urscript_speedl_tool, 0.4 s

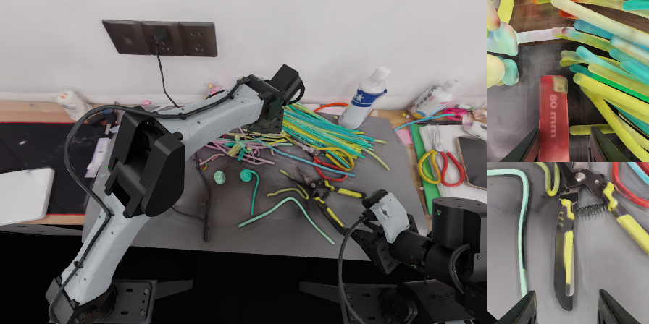R 248 485 89, -35 79 49, 81 0 58, 42. L 53 532 404, 4 89 46, 99 2 -11, 33. Camera 557, -1 89 46, 100 1 0

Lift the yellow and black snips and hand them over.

speedl(in_tool([0.000, 0.000, 0.000, 0.00, 0.00, 0.00]), a=5) # right
rq_move(145) # right
speedl(in_tool([0.001, 0.001, -0.001, 0.00, 0.00, 0.00]), a=5) # left
rq_move(166) # left
